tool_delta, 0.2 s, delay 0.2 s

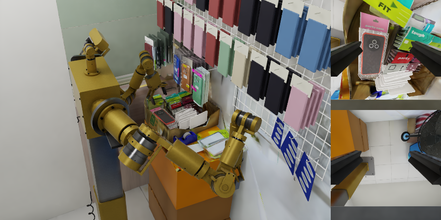R 303 1172 1119, 3 100 1, 37 -1 -93, 90. L -35 1196 1864, 23 95 22, 70 -32 64, 91. Camera 1348, 0 56 83, 100 0 0

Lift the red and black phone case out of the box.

R500500500 L464476510510493520500
